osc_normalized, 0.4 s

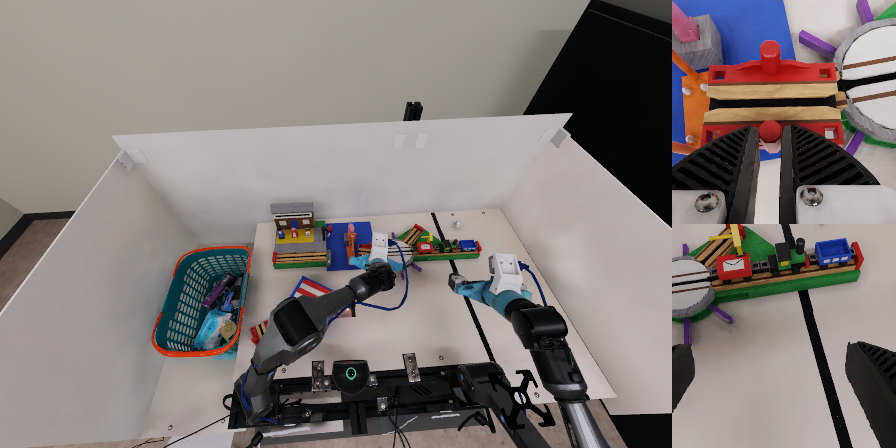R 215 -315 227, 70 -12 -70, -17 -99 0, 89. L 379 -71 93, 67 -9 -74, -20 -98 -6, 11. Camera -68 77 866, 62 -3 -79, -7 -100 -1

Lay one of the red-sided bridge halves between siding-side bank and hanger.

[0.000, 0.000, 0.000, 0.000, 0.000, 0.000, -0.93, 0.050, 0.038, -0.030, 0.011, -0.005, 0.121, 1.00]
